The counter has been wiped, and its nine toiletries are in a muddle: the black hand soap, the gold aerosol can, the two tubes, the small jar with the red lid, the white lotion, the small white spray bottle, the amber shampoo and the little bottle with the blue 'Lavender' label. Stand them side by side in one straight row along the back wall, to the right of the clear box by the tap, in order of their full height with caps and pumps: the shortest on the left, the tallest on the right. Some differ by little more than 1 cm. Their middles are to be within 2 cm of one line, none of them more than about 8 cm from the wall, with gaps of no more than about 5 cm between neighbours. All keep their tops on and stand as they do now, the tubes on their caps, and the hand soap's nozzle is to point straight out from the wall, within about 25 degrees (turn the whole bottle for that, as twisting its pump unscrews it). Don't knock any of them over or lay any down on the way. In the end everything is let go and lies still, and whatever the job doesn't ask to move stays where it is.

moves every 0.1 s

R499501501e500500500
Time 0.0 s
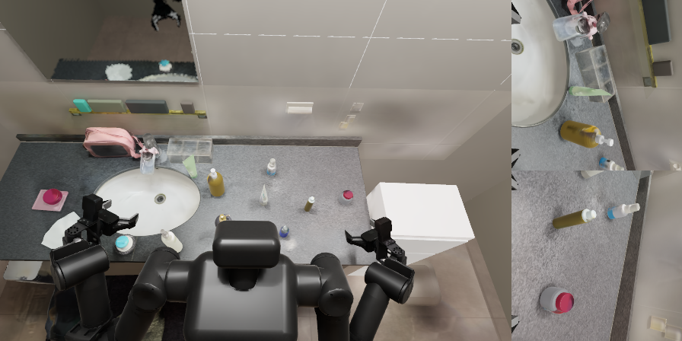C561 R603765340468556576593501538107e572751231 L393736344534558574591500459107e399745242

R496504505501501499500e498500500
R492508511501503499500e497500499
R486511515502503499500e495501499
R481513519503504499500e494501498
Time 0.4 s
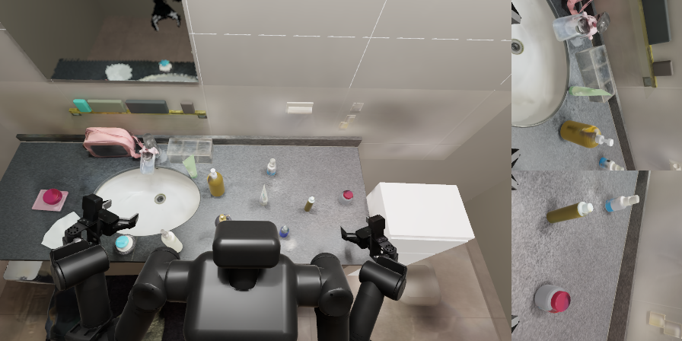C561 R601768344472555579594499534107e571751231 L393736344534558574591500459107e399745242

R477514521503505499500e492501498
R473514521503506500500e491501497
R470513521504507500500e490500497
R467512520504507501500e489500496
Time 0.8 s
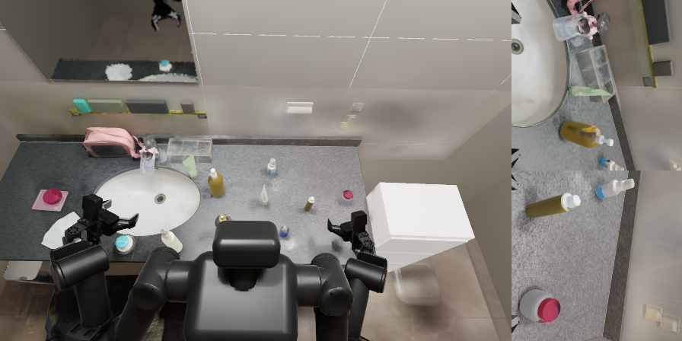C561 R591774354484550585598495521107e567751230 L393736344534558574591500459107e399745242

R464510517504508502500e488500496
R464508514504509502500e488499495
R464506511504509502500e488498495
R466504508503509503500e488499495
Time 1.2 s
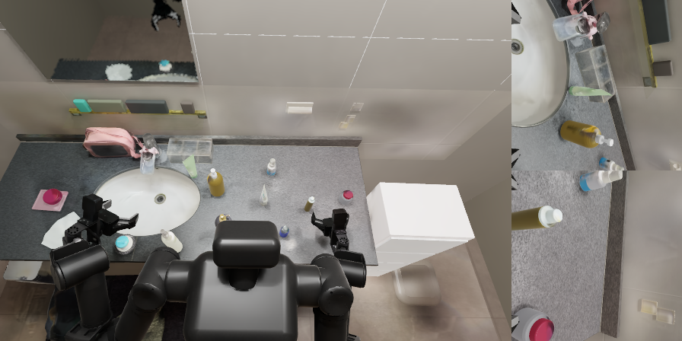C561 R581777360496545589600495508107e563751228 L393736344534558574591500459107e399745242

R468502505503508503500e489499496
R472500503502508503500e490498496
R476500500501508503500e491498496
R479499499501506503500e493498497
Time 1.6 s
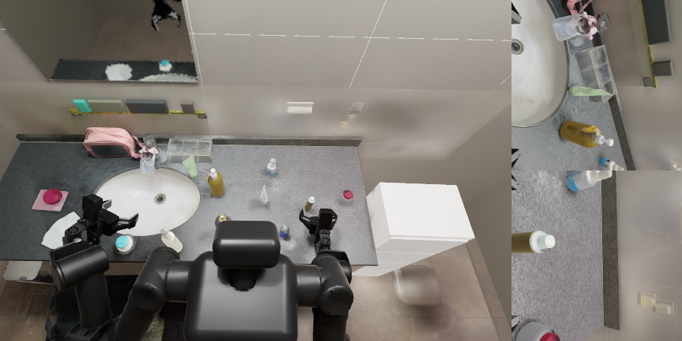C561 R570777361507543590600498493107e559750227 L393736344534558574591500459107e399745242

R484499499501504503500e495498497
R490499499e497499498
R496499499e498499499
R499500500
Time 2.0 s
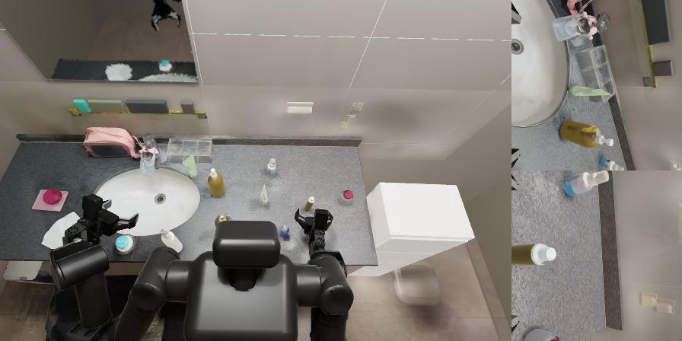C561 R567777361509542590600500490107e558750226 L393736344534558574591500459107e399745242

hold
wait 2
R500503504500501500460
R501506508500501500460
R501507511500500500460e520506511
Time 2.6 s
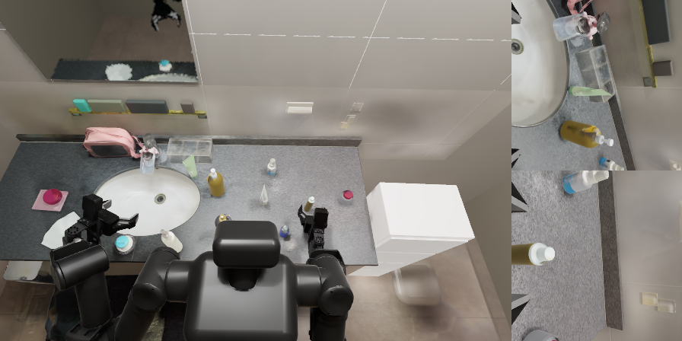C561 R567779363510542590599501489072e558751228 L393736344534558574591500459107e399745242

R501507511500500500465e527505511
R501506511500499499478
R500507511500499500489
R501507511e519504512
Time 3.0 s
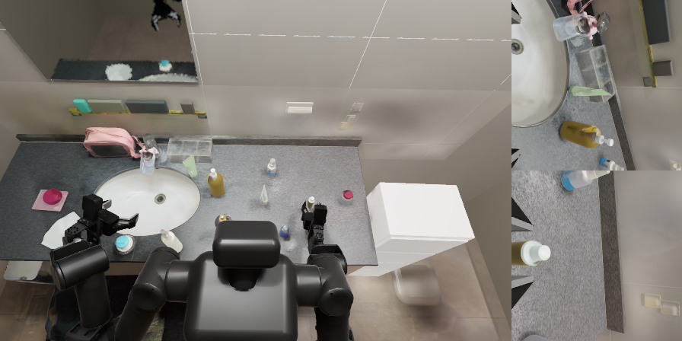C561 R567781367509542590599500490045e564753232 L393736344534558574591500459107e399745242

R501507511e525502513
R501507511
R500507511
R500504507e516500509
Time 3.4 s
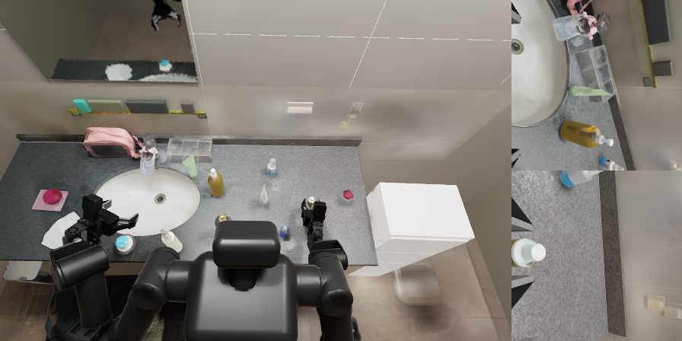C561 R568784371509542590599501489045e571755237 L393736344534558574591500459107e399745242

R500503506e519499509
R500504507
R500504506500500500492
R501502504500500500492
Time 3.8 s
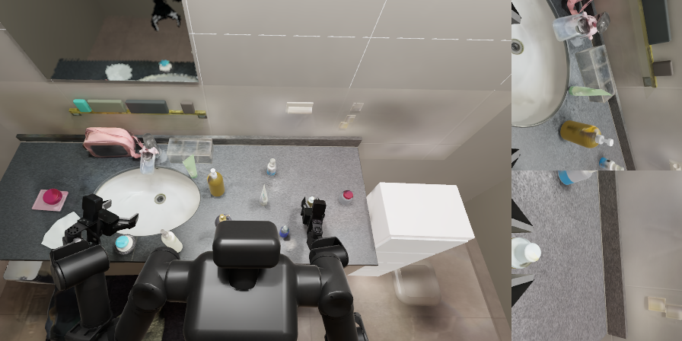C561 R568785374509542590599501490040e575755239 L393736344534558574591500459107e399745242

R500501502500500500473e512498505
R500501502500500500476e514497504
R500501501500499499485
R500501500499500499487
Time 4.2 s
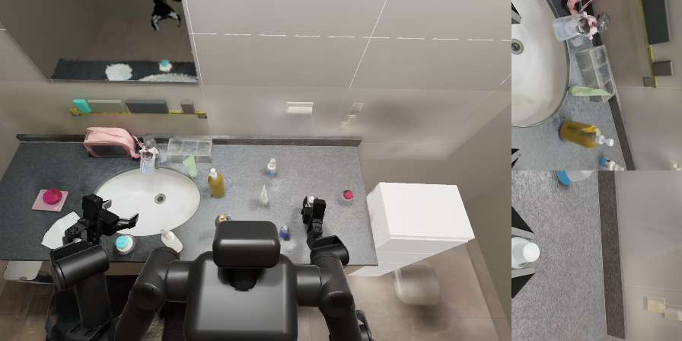C561 R568785374509542590599500490029e578754240 L393736344534558574591500459107e399745242

R500497499499500500487
R499493498500500500487
R500485497
R500481496e509495498
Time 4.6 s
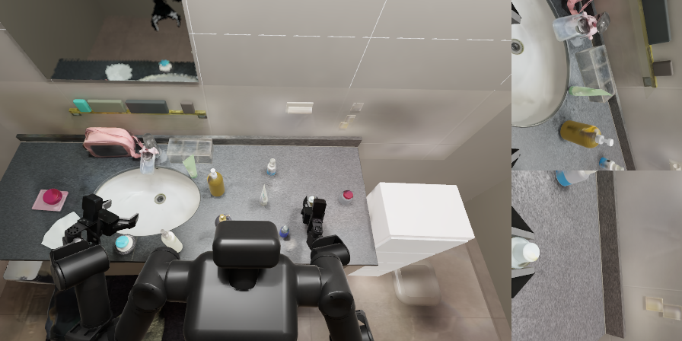C561 R568782373509542590599501489029e579754240 L393736344534558574591500459107e399745242

R501483497e510495499
R501488498
R501494499
R501497500
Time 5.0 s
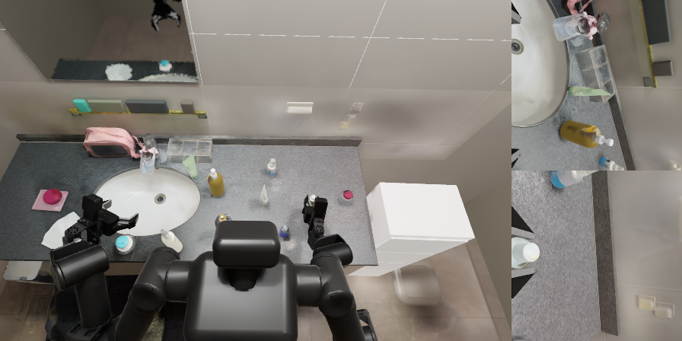C561 R568778372509542590599500490029e581753240 L393736344534558574591500459107e399745242

hold
hold
R498500503500499500490e500501503
R493502512500496501490e500506511
R486504525501492501490e500511523
